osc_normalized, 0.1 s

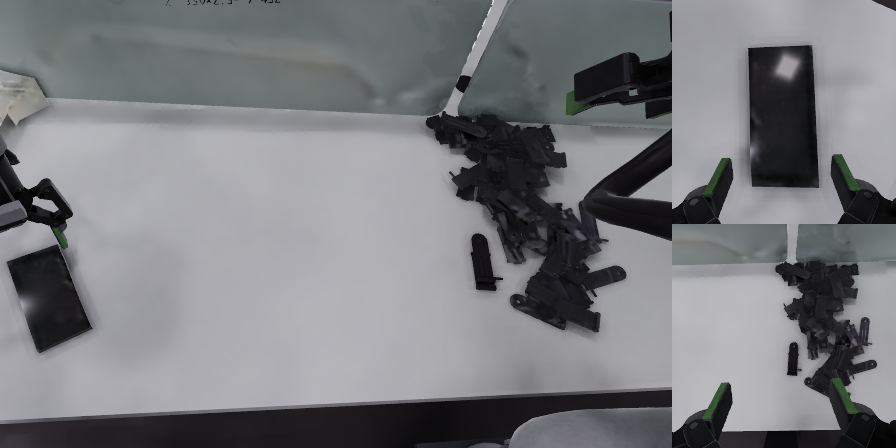R 349 -352 406, 48 2 -88, 1 -100 -1, 91. L 361 345 45, -38 -20 -90, -46 89 0, 90. Camera -3 20 742, 51 -16 -84, -8 -99 14

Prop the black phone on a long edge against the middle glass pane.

[0.000, 0.000, 0.000, 0.000, 0.000, 0.000, -1.00, -0.017, -0.008, -0.032, 0.000, 0.000, 0.000, -0.99]
